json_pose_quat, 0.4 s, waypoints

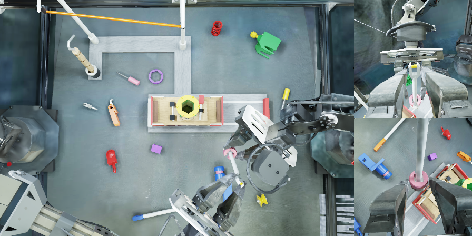R -21 -110 222, -34 58 -74, 62 73 29, 28. L -77 -99 317, 74 -67 5, -64 -72 -28, 15. Camera -3 4 857, 8 2 -100, 1 -100 -2
{"right": {"position": [-0.021, -0.110, 0.222], "rotation": [0.269, -0.276, -0.890, -0.244], "gripper": 0.028}, "left": {"position": [-0.077, -0.099, 0.317], "rotation": [0.163, 0.602, -0.339, 0.705], "gripper": 0.015}}

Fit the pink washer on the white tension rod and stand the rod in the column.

{"right": {"position": [-0.018, -0.110, 0.218], "rotation": [0.269, -0.277, -0.889, -0.244], "gripper": 0.000}, "left": {"rotation": [0.162, 0.600, -0.335, 0.708], "gripper": 0.000}}
